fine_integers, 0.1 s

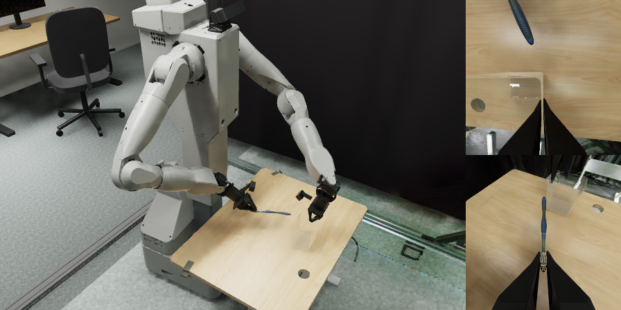R 345 -151 111, 73 28 -63, 37 -93 2, 11. L 590 -79 94, -26 -4 -96, 3 100 -5, 3. Base. Camera 919 -1411 1347, -39 73 -56, 88 48 0
34463,-15112,11061,-26567,-5300,-12774,1087,59014,-7918,9447,-519,-28770,680,256,0,0,0

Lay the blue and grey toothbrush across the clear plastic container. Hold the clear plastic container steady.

34966,-14397,11455,-27453,-2801,-13385,0,59040,-7895,9446,-503,-28769,679,0,0,0,5
